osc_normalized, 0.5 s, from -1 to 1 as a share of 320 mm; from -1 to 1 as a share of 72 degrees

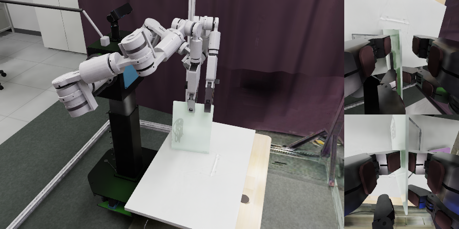R 433 -21 251, -2 4 -100, -10 99 4, 14. L 519 -19 270, 9 -47 -88, 8 -88 48, 57. Camera 787 -1302 1131, -28 78 -56, 94 34 0

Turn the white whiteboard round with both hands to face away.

[0.002, 0.000, 0.000, -0.002, -0.001, -0.004, 0.74, -0.012, -0.008, -0.079, 0.000, 0.000, 0.000, -0.14]
